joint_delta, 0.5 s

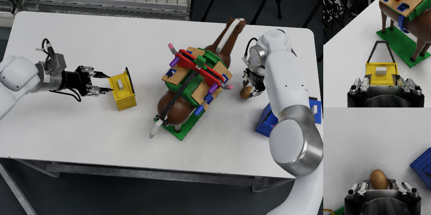R joints 39 69 -123 38 -134 -25 65, 654 -333 22, 0 0 -100, -90 -43 0, 40. L joints -53 -45 107 -79 -83 8 42, 612 146 142, 27 -66 -70, -93 -38 -1, 46. Camera 184 -41 1081, 35 1 -94, 4 -100 0

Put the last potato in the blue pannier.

R523498500512504503516460 L500500500500500500500501
